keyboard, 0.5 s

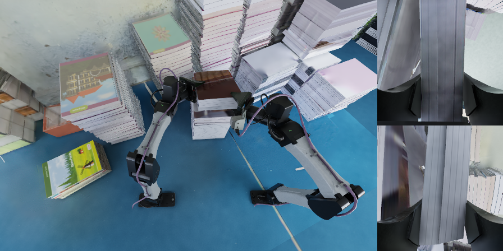R 181 535 394, -80 23 55, -9 -96 28, 59. L 52 570 501, 66 25 71, 3 -95 31, 55. Camera 921, -2 89 45, 100 2 0

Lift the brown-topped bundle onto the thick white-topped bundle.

R> f7 w1 k1 x40 L> a1 f8 w1 k1 x33
